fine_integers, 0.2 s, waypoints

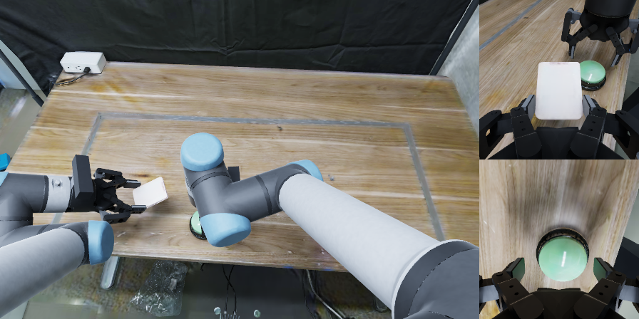R 399 87 63, 0 6 -100, -99 -14 0, 85. L 409 253 127, 31 -70 -64, -91 -41 0, 59. Camera 104 -12 794, 54 3 -84, 5 -100 0
39918,8716,6347,-23357,20338,665,8485,40942,25255,12652,20880,-13555,9739,5874

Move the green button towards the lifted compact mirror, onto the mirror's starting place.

41611,5874,9045,-22392,19500,2617,8500,40952,25264,12672,20877,-13559,9738,4700
